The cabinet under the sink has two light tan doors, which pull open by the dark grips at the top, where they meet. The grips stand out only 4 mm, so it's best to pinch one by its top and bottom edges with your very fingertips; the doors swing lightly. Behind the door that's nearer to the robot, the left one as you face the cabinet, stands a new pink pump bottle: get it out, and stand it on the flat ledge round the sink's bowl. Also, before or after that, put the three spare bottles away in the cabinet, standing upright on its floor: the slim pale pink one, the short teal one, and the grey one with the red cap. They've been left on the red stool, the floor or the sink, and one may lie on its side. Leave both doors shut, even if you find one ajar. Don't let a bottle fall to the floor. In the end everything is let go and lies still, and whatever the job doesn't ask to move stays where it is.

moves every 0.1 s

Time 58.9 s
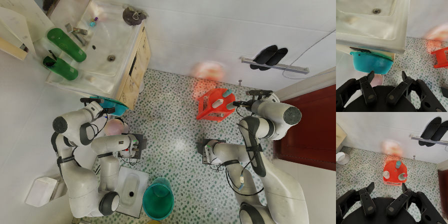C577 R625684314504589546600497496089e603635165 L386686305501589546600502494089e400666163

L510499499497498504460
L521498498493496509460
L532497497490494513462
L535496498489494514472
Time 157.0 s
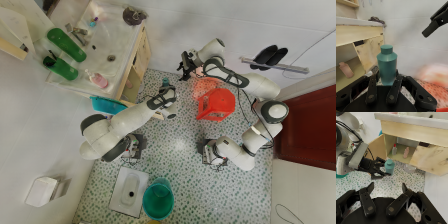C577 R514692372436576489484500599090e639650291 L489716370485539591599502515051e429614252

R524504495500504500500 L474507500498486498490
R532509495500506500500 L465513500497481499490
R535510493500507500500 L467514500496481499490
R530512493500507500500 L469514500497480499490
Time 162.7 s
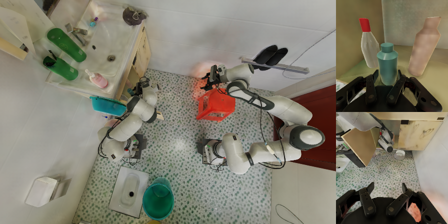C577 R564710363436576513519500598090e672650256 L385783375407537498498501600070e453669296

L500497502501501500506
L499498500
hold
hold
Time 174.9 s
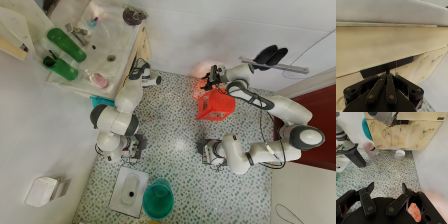C577 R564710363436576513519500598089e672650256 L414713406427539556562500579000e435623272

L498501501
L498501501
hold
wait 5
L510500496500500501540
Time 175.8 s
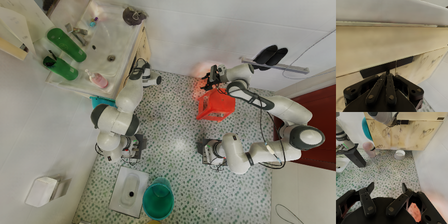C577 R564710364436576513519500598089e672650256 L414714407427539556561500579001e436624272

L521500491500500501540
L532498485500500500540
L534496483500500500540
L529493481500500500540
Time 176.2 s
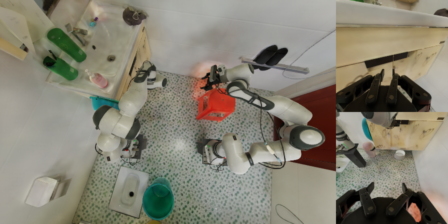C577 R564710364436576513519500598089e672650256 L425713401427538557561500579035e438623269

L527490480499500500540
L517493486499500499540
L514494488500500499540
L513495490500500500531
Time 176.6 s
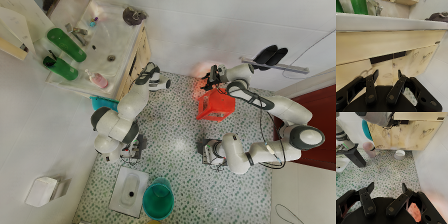C577 R564710364436576513519500598089e672650256 L432710396427539556561500579072e437622265

L518494486500501500522
L513495489500500500513
L508497493
L507497494
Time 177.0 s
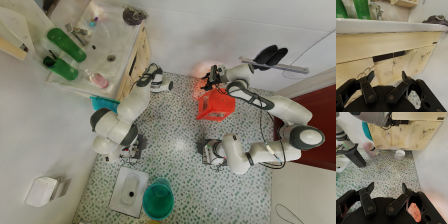C577 R564710364436576513519500598089e672650256 L436708393427538556561500579089e437621264

L510496493
L509496493
L507498494
L507498494
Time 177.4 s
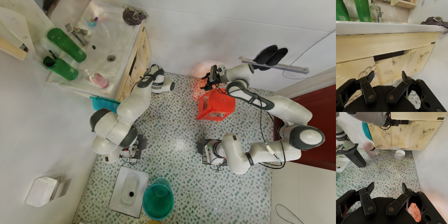C577 R564710364436576513519500598089e672650256 L439707391427538556561500579089e436620263

L508497494
L507497495
L504498497
L502500498
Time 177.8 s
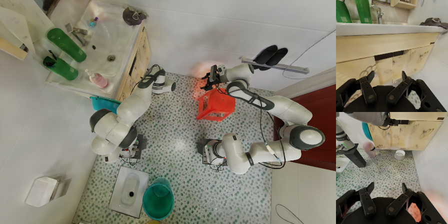C577 R564710364436576513519500598089e672650256 L440706389427538556561500579089e436620262

L502500498
L502500498
L502500499
hold
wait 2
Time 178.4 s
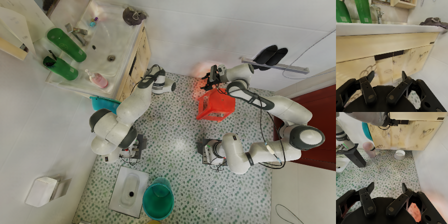C577 R564710364436576513519500598089e672650256 L440706389427539556561500579089e436620262

hold
hold
hold
hold
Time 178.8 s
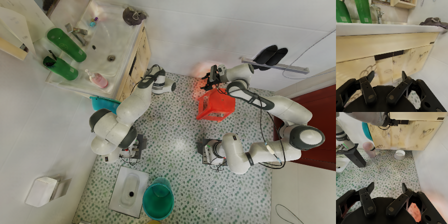C577 R564710364436576513519500598089e672650256 L440706389427539556561500579089e436620262

hold
hold
hold
hold
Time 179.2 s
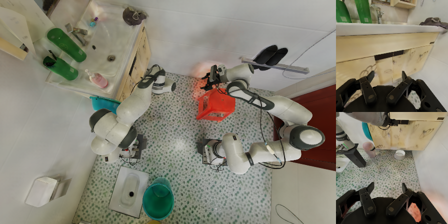C577 R564710364436576513519500598089e672650256 L440706389427539556561500579089e436620262

done
